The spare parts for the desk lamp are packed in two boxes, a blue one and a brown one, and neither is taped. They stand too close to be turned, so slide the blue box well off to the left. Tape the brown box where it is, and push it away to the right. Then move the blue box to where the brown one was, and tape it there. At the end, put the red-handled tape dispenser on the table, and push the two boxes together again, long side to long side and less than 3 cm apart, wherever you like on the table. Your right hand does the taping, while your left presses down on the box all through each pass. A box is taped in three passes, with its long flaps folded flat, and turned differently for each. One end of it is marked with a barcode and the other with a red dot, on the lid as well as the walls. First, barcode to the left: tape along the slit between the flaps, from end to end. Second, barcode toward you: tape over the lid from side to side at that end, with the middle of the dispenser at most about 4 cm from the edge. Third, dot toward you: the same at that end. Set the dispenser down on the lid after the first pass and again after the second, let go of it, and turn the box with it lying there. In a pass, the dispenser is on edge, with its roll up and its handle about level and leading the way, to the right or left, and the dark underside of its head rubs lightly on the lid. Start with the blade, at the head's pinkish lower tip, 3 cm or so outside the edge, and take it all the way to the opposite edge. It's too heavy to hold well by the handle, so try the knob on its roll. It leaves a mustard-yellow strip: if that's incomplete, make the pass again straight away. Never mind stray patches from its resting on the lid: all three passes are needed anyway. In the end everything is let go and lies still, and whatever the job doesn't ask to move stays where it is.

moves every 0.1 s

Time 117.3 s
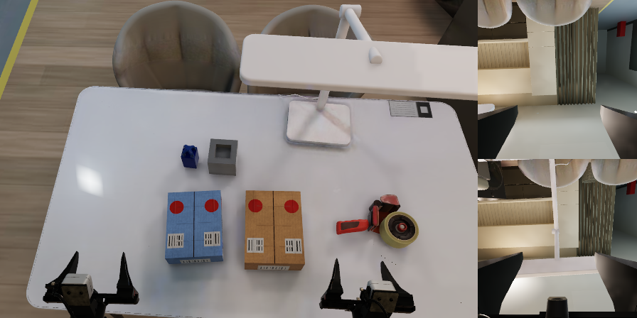C561 R560688296503512599400495504084 L432682298499509600400496499084

R499499506498498498500 L505500503497501502500
R497498512495497496500 L510500507494503504500
R492504529490491490460 L521512516486507512500
R490510543487486485460 L531524524480510519500
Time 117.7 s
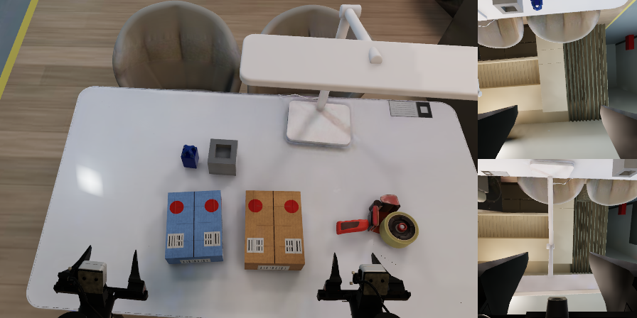C561 R559692300500524597400500500071 L437686300504521598401491506084

R487519552485481483460 L538537529477514523500
R487522555486480483460 L538540531477516523500
R486528556486478484461 L540542531477519523500
R486532555486477486477 L541543530477521523500
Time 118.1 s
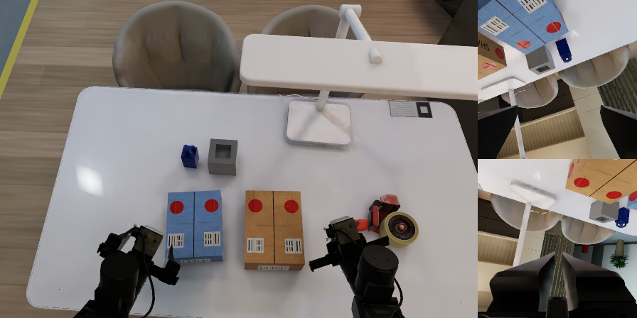C561 R553707322482551584407519469002 L453705313513560579413469538084

R486535554486476488500 L542547529477524522500
R485538552485475490500 L541550526475526522500
R485540550485475493500 L541551525475528522500
R485542549485474495500 L540552523474529521500
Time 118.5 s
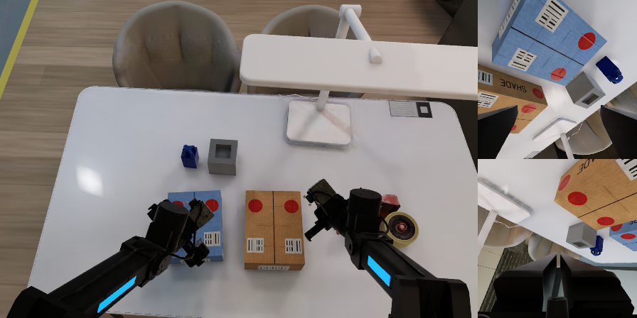C561 R547722344467569565424521439000 L469723326514585550440467573084

R485543547485474497500 L539554521473530520500
R484543546485474499500 L538554519472531520500
R484543544486474501500 L535553515472531519500
R484544542486474503500 L531551511472530517500
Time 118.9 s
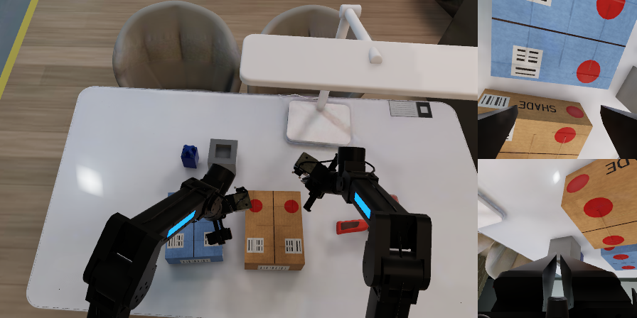C561 R542737365452578540448511416000 L485741339505598517479484597084

R484544533487478505500 L520538503479521512500
R484544523488481506500 L510527495485513508500
R486534508491488505500 L502514493491506504500
R488525493493494504500 L499509493494503502500
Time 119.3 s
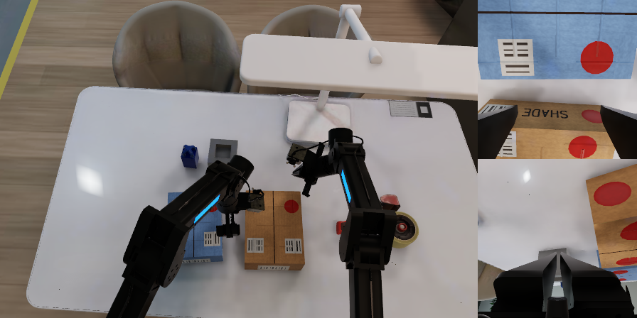C561 R538751375444580522464500407000 L490749341499600503495497600084

R491511495497497503500 L497506493496501501500
R494504498 L497506493496501500500
R496503497 L497507493496500500500
R496503497 L498506494497500500500
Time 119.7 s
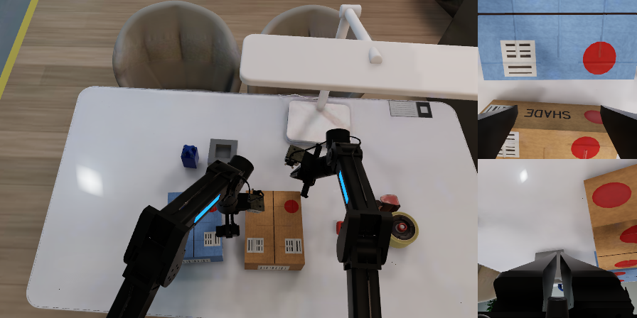C561 R537752375443580521465500406000 L490749341499600502495498600084

R497503497 L498505495
R497503497 L498504497
R498503497 L499503498
R498502499
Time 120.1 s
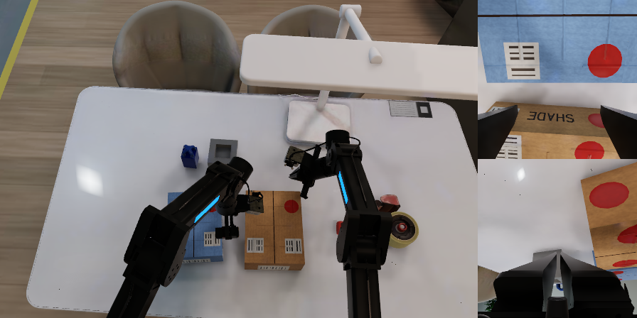C561 R537753374442579519466498406000 L490750339499600500495500600084

R499500500
hold
hold
L502506501
L503512502
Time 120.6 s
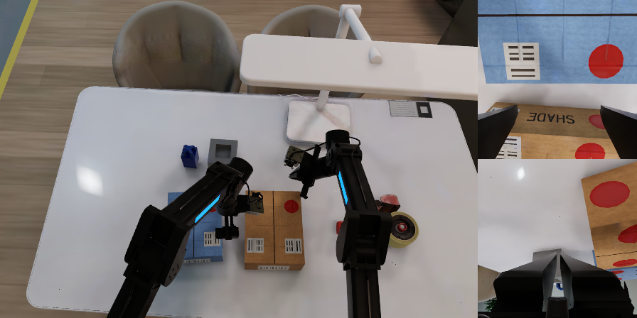C561 R536753374442579520466498406000 L490752339498600499495501600084

L505523504
L507530505
L501528504
L494522502
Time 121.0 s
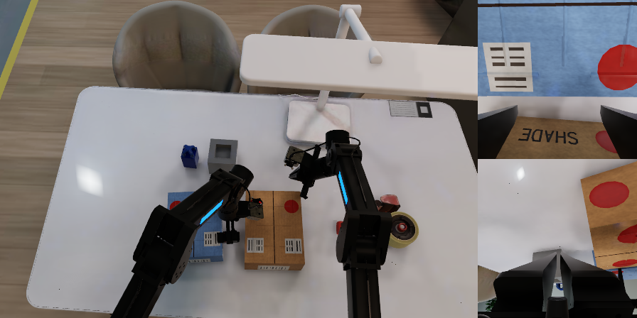C561 R536753374442579519466498406000 L490762339498600499495501600084

L480510503
L468504504501501500500
L454498506501502501500
L444497507502503501500
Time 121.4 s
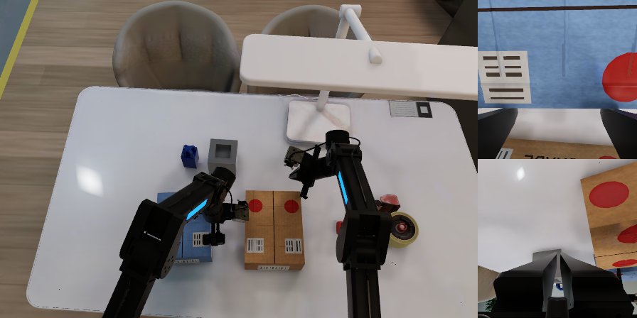C561 R536753374442579519466498406000 L478765339501600498497502600084

L437498507502503502500
L437498507502503502500
L439498506502504502500
L439497506502504502500
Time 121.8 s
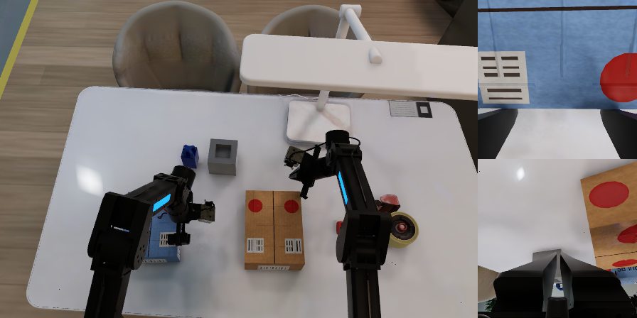C561 R536753374442579519466498406000 L455765339500600498499502600084

L444497506502504501500
L449498505502504501500
L466498503502504502500
L479498502501503502500
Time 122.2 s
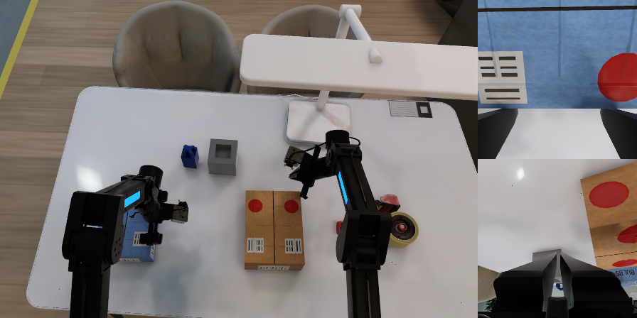C561 R536753374442579519466498406000 L439765339501600499502501600084

L491497502
L494497503
L500497502
L506497502
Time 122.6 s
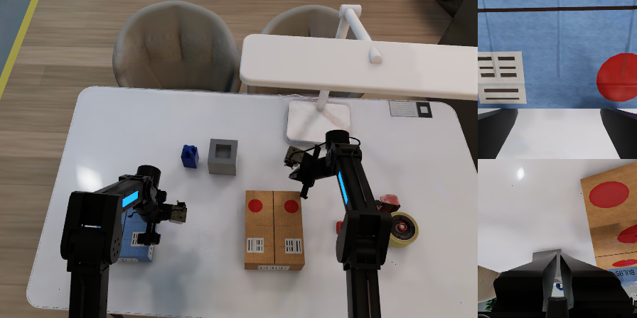C561 R536753374442579519466498406000 L438764339501600499504501600084

R500501502 L514491498503499500500
R501503504 L520486493504497498500
R501504504 L536483484509493491460
R501505501 L551485475513489485460
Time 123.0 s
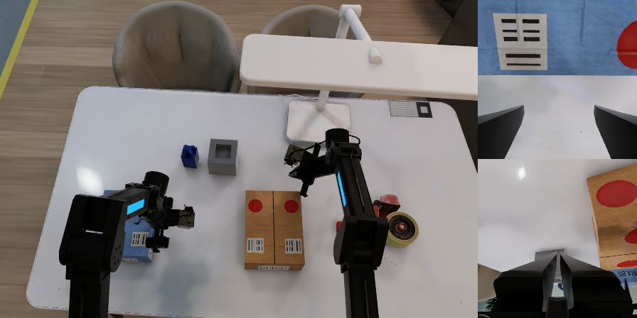C561 R536754376442579520466499406000 L447761333506600505499495600060

R500503500 L562488470514488479460
R501502500 L565490472514487475460
L565490473511488473462
L566489472509490471478
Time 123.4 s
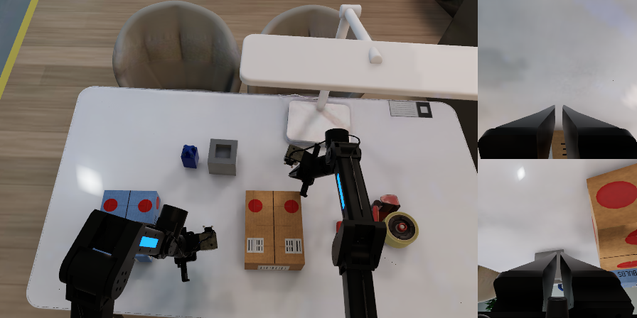C561 R536754376442579520466498406000 L471759318532593520483485597001

L567488471505492470500
L567487471502493469500
L565487471499495469500
L562488470496497471500
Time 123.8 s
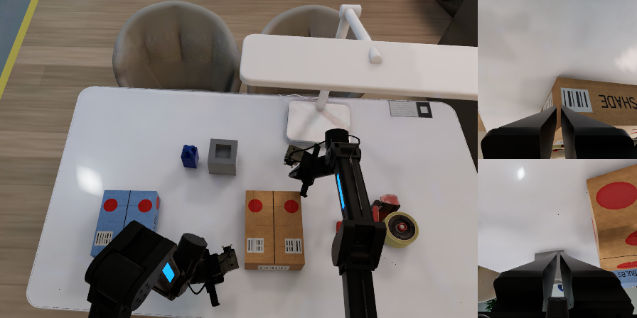C561 R536754376442579520466498406000 L495757305561576522473493596000

L547488480497499479500
L532489488498499486500
L515492498500498493500
L507495500501499496500
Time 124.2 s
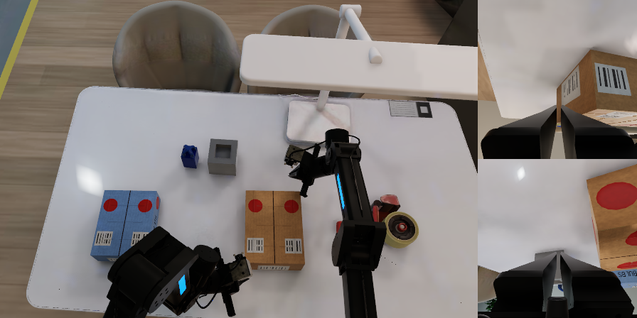C561 R537754376442579520466498406000 L505756300571567520472500596000

L503496502
L502496502
L502496502
L502496502
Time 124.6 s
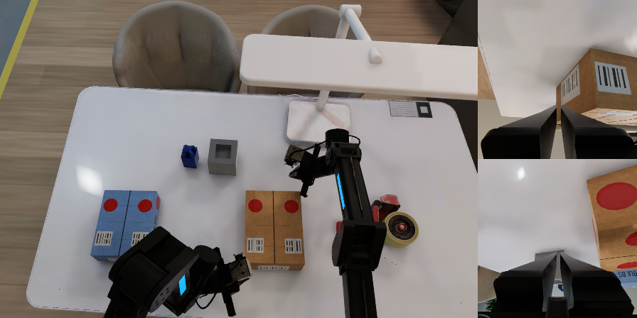C561 R537754376442579520466498406000 L506755300572566521472500596000

L502496502
L501497501
L501498501
hold
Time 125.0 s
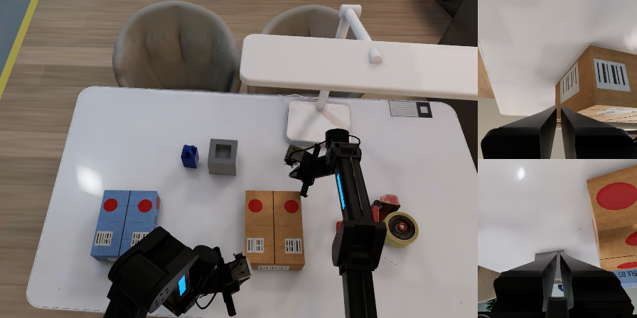C561 R537754376442579520466498406000 L506755300572566522472499596000

hold
R494507499 L506506504
R489514498 L512512508
R485520498 L514516510
R484518499 L512518510
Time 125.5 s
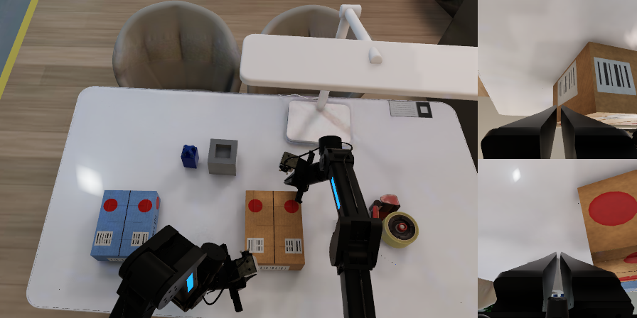C561 R533762373441579516467495406000 L511758304573564522473499596000

R491503500503501499500 L506513511
R498495495503501499500 L500507511
R509494490503501499500 L492503514
R516497487 L485504514
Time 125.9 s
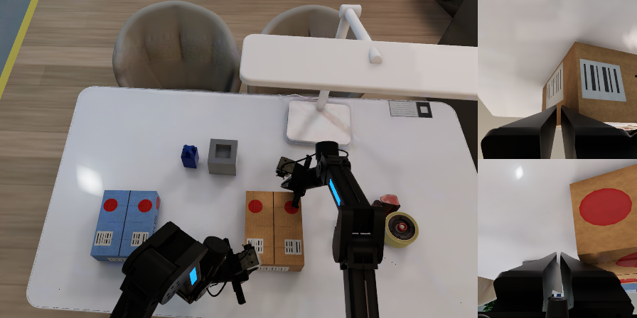C561 R531761370441578519467498406000 L511760308573565522472500596000

R521498483 L480504514
R526500479 L478503516
R526502473 L475503521
R525504468 L475503524
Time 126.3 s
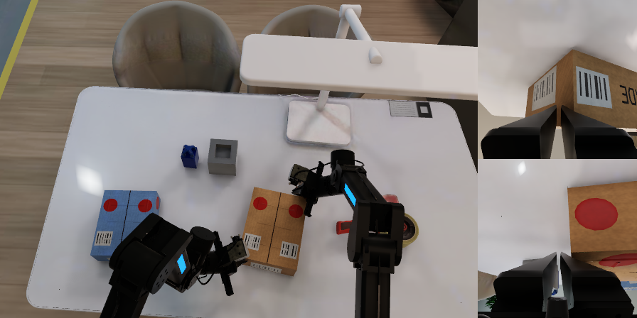C561 R540759363440577522466500406000 L503760313573565520472501596000

R523505464498500497500 L477502529
R521506462497500497500 L479502532
R517507460496500498500 L483502534
R511505460497499499500 L486502535
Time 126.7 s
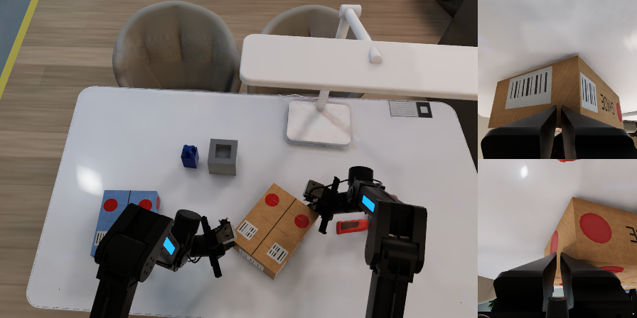C561 R550760351442578522464500407000 L495761325573565522471501596000

R506501462 L492501534
R502500462 L496501535
R497499464 L502501532
R494497467 L505501528
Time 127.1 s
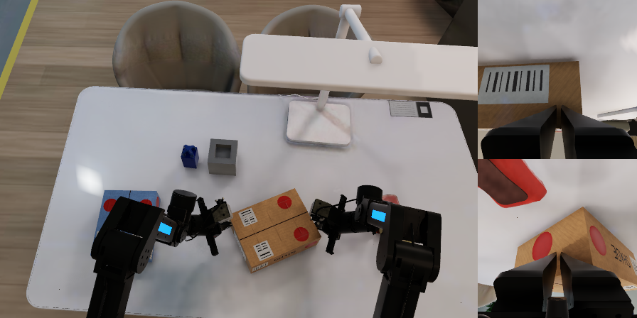C561 R553762338443579521464498407000 L493761338572566523470499595000

R491496472 L508501523
R489495475 L510502520
R488495480 L511502515
R488494483 L511502511498502499500
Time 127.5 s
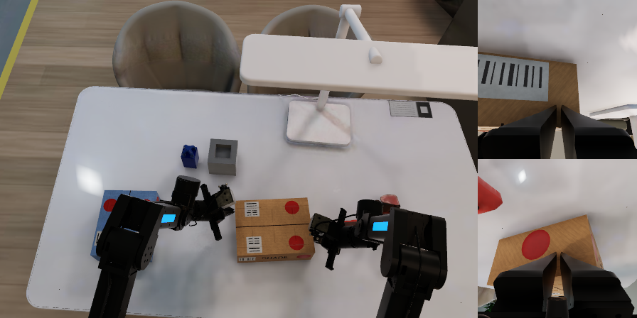C561 R551762327443580520465498406000 L495761350572566524470498595000

R490494491 L508503503498502499500
R493495497 L506503497
R499495500 L500503495498502500500
R504495499 L496504495498502500500
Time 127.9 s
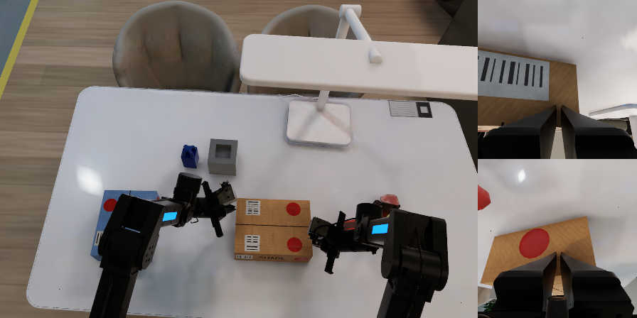C561 R550761326442579520466498406000 L496761351572566523470499595000

R511491499500502502500 L490499496495500499500
R516489497497505501500 L484494499494499499500
R522488499490518502540 L480490501482491499500
R524488501483530503540 L481488502472485499500
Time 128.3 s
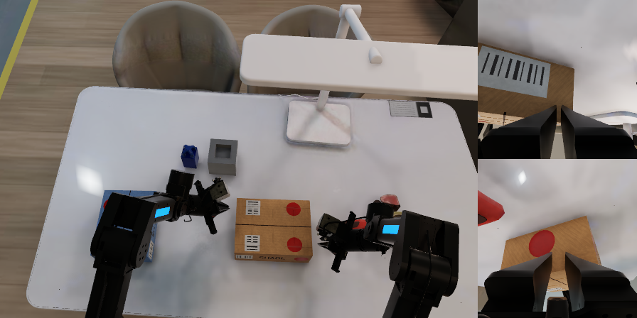C561 R556758326443579522453490412020 L490758351571568519464512593000

R526491502478541505535 L484489501462479499500
R525492503475547506516 L486490500457476499500
R526494503475550507505 L486492499454474500500
R526494504476551507500 L486496496452474501500
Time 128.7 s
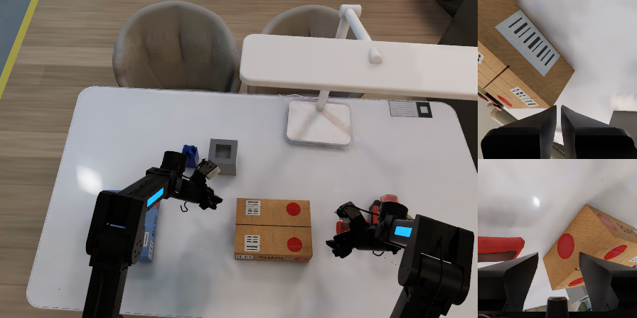C561 R565756327451583527416464458045 L486752354569572506441552561000

R528494504478552508500 L486496495454475502500
R528494505479553508500 L486494495456475502500
R529494505481553509500 L487494496467482502500
R529493506483553509500 L488494496478488501500
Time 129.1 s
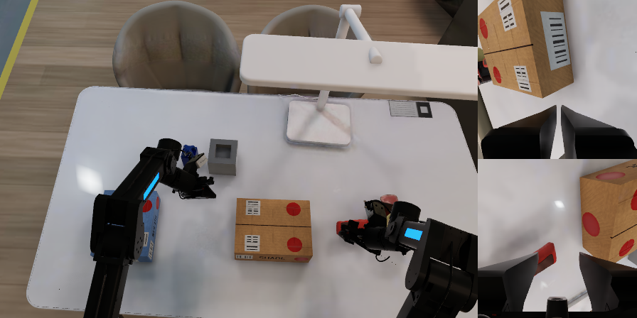C561 R575755329461586532417452528045 L481749355569572492429569516000

R530493507484554510500 L492498495488495501500
R530493506485554510500 L496500496494498500500
R530493506487555510500 L499503496497500500500
R531492507489555510500 L499503497
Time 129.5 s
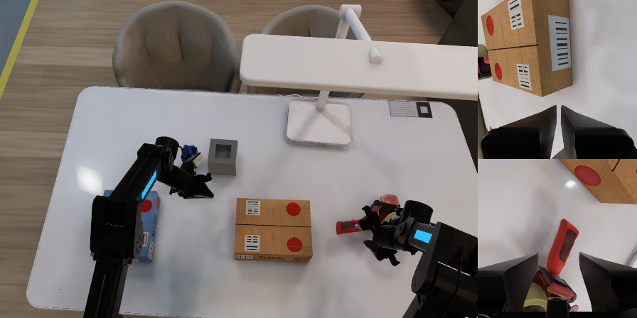C561 R585754331472589537461455580045 L480748355569572490429569510000

R531492507490555511500 L499503497
R531493505491555512500 L499503497
R531493506493556512500 L499502498
R531492506494556512500
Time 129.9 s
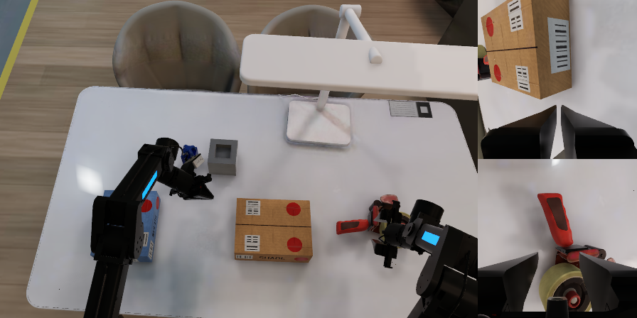C561 R594753333483590540529465589045 L480748354569572489429570509000

R532492506496556512500
R533492505497556512500
R532492504498556513500
R531492504500556513500
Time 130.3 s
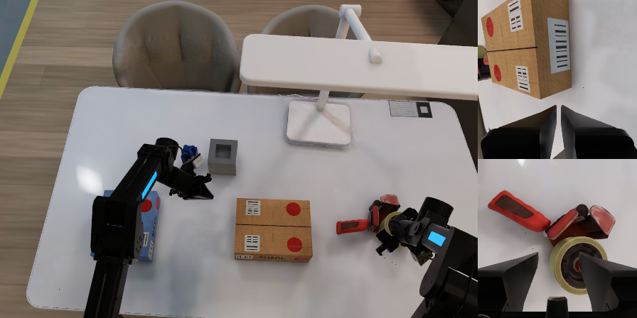C561 R604751335495590543584480551045 L480748354569572489429570509000

R530493503502556514500
R528494503503556514500
R526499502503550512500
R524504501503543510500
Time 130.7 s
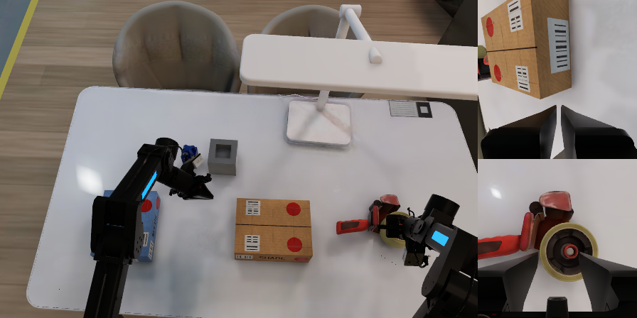C561 R612750337507589544599497490045 L480748354569572489429570509000

R518509499502527506500
R513511499501515502500
R508506499500506499500
R505501498499503498500
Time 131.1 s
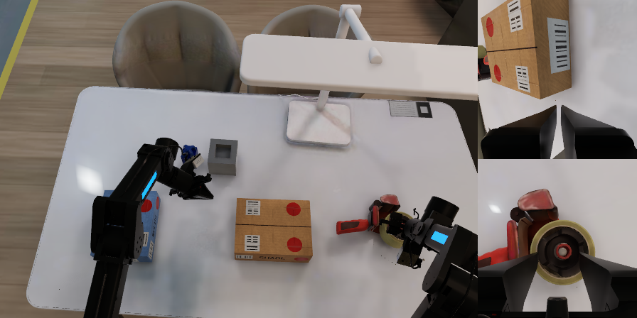C561 R615754337510589544596502474045 L480748354569572489429570509000

R505498499
R504499498
R504499498
R503499497
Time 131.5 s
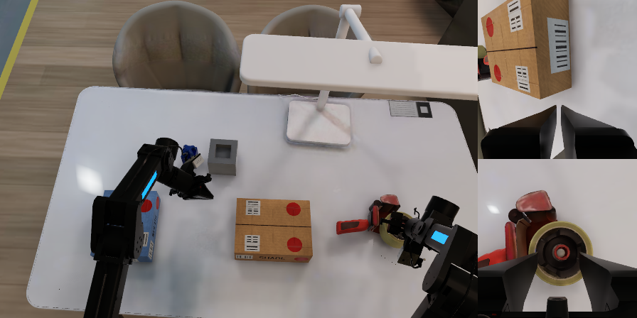C561 R616754337511589544596501473045 L480748354569572489429570509000

R502499498
hold
hold
hold
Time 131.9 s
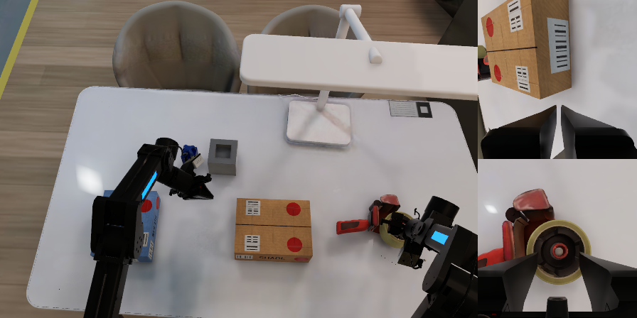C561 R616754337512589543596500472045 L480748354569572489429570509000

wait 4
R500503500
R500506500
R500513501
R500519500
